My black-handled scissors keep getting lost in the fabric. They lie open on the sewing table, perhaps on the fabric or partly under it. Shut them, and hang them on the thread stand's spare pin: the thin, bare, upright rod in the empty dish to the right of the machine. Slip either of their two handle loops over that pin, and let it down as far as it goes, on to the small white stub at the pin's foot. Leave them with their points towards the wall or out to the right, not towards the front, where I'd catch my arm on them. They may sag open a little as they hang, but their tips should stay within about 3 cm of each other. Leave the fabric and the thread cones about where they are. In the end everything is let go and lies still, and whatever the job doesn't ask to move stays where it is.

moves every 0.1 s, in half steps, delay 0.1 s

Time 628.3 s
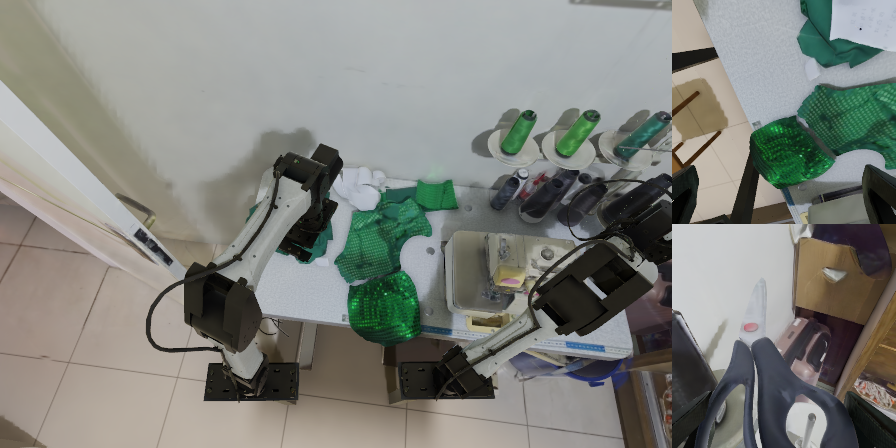C562 R693698352588538529532499405074 L485691345500600501542499591098

R502494499
R501496497
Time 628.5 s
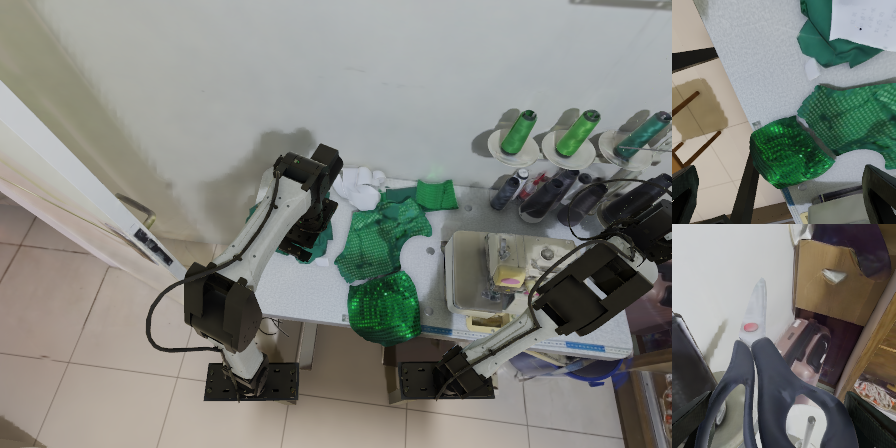C562 R693698352588538529532499405074 L485691345500600502542499591098

hold
hold
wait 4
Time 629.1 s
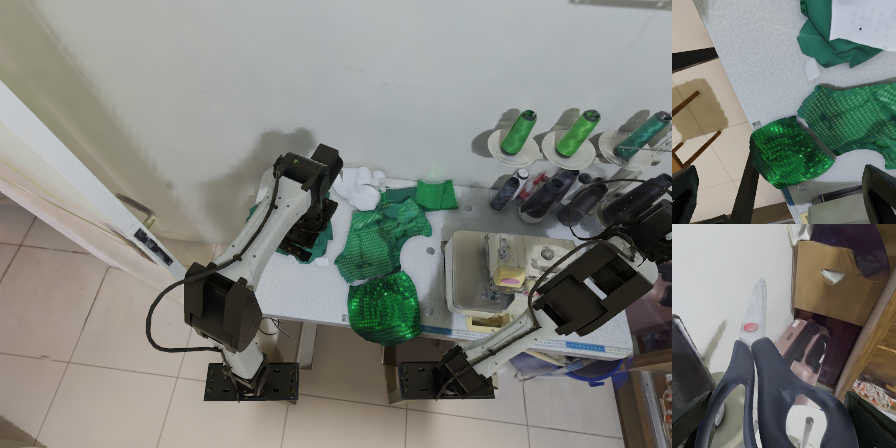C562 R693698352588538528531499405074 L485691345500600502542499591098

R503504498
R508510498
R512520498499500503490
R517530497
